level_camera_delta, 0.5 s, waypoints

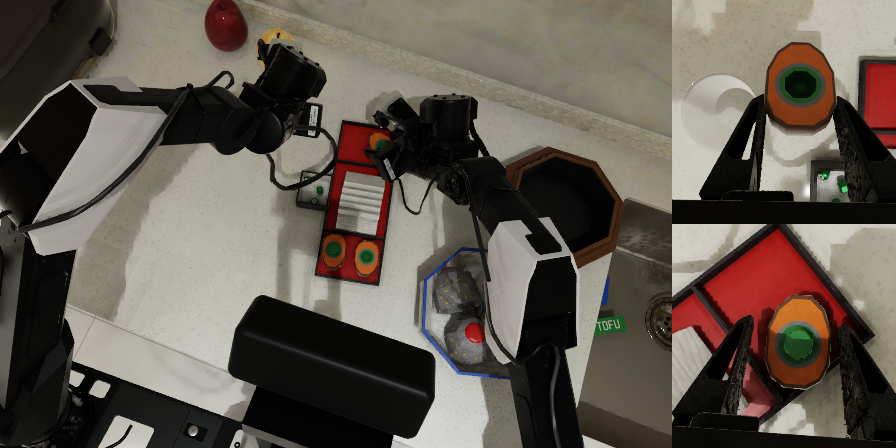R 85 749 357, -45 72 53, 79 4 61, 50. L -66 670 378, 10 80 59, 99 0 -16, 40. Camera 781, 1 96 28, 100 -1 0

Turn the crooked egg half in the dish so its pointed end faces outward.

R501503499499500501488 L498500501500500500496
